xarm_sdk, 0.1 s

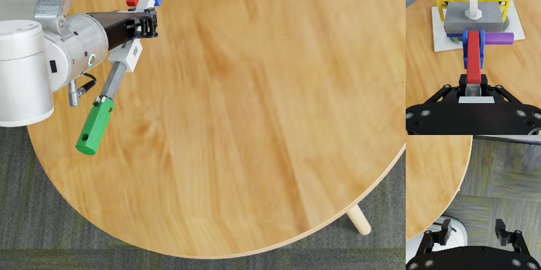R 530 -289 127, 19 4 -98, 16 -99 -1, 57. L 647 93 111, 62 -5 -78, -8 -100 0, 14. Camera 309 -208 715, 28 31 -91, 10 -95 -29
right.set_servo_cartesian([530.2, -288.6, 126.5, -179.5, -11.1, 9.1])
right.set_gripper_position(699)
left.set_servo_cartesian([646.7, 92.9, 110.8, 179.9, -38.4, -4.7])
left.set_gripper_position(171)

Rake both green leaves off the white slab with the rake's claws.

right.set_servo_cartesian([530.2, -288.6, 126.5, -179.6, -11.1, 9.1])
right.set_gripper_position(707)
left.set_servo_cartesian([653.8, 93.9, 109.0, 179.3, -38.9, -1.2])
left.set_gripper_position(0)
